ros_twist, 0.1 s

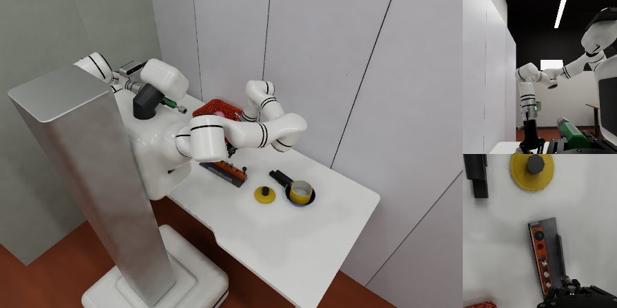R 289 -84 151, -14 27 -95, -98 12 18, 12. L 218 195 325, 0 -99 11, -100 0 -1, 28. Camera -392 -618 1027, 55 43 -72, 62 -79 0

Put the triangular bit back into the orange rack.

right_twist: {linear: {x: 0.031, y: -0.039, z: -0.081}, angular: {x: -0.53, y: -0.33, z: 0.27}}
right_gripper: {position: 0.000}
left_twist: {linear: {x: 0.000, y: 0.000, z: 0.000}, angular: {x: 0.00, y: 0.00, z: 0.00}}
left_gripper: {position: 0.001}
